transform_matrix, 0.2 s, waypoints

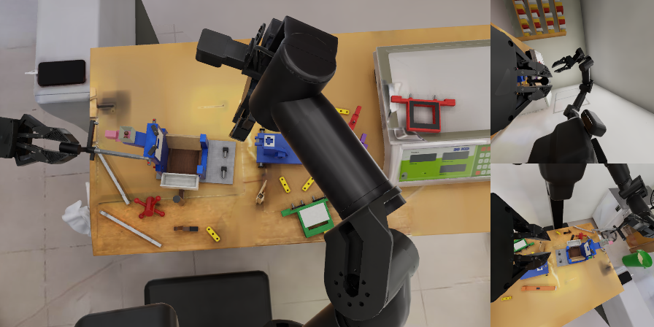R 452 -186 307, -21 33 -92, 92 -26 -30, 30. L 432 148 304, -27 -94 22, -95 21 -25, 21. Camera 206 -187 1113, 21 -1 -98, -6 -100 0
right matrix: 0.341 0.917 -0.207 0.452 0.908 -0.263 0.327 -0.186 0.245 -0.299 -0.922 0.307; gripper: 0.030
left matrix: -0.183 -0.946 -0.267 0.432 0.279 0.210 -0.937 0.148 0.943 -0.246 0.225 0.304; gripper: 0.021

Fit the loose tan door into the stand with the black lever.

right matrix: 0.261 0.944 -0.200 0.444 0.945 -0.208 0.253 -0.196 0.198 -0.255 -0.947 0.293; gripper: 0.031
left matrix: -0.090 -0.969 -0.229 0.439 0.230 0.203 -0.952 0.171 0.969 -0.139 0.205 0.280; gripper: 0.000
